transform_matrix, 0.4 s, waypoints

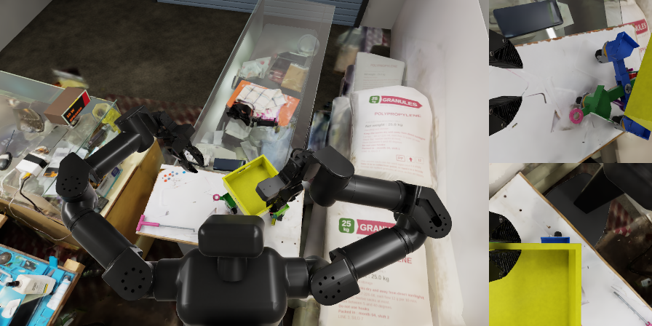R 245 -130 206, -8 25 -97, 83 55 7, 7. L 453 141 130, -28 -50 -82, -87 49 0, 34. Camera -159 -7 1091, 55 -3 -84, -2 -100 3
right matrix: -0.548 0.832 -0.084 0.245 0.797 0.551 0.248 -0.130 0.253 0.069 -0.965 0.206; gripper: 0.007
left matrix: -0.406 -0.870 -0.281 0.453 -0.712 0.494 -0.500 0.141 0.573 -0.003 -0.819 0.130; gripper: 0.034

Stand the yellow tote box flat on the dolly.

right matrix: -0.558 0.826 -0.078 0.242 0.790 0.557 0.257 -0.130 0.256 0.082 -0.963 0.185; gripper: 0.000
left matrix: -0.407 -0.869 -0.281 0.453 -0.712 0.494 -0.498 0.141 0.572 -0.003 -0.820 0.130; gripper: 0.036
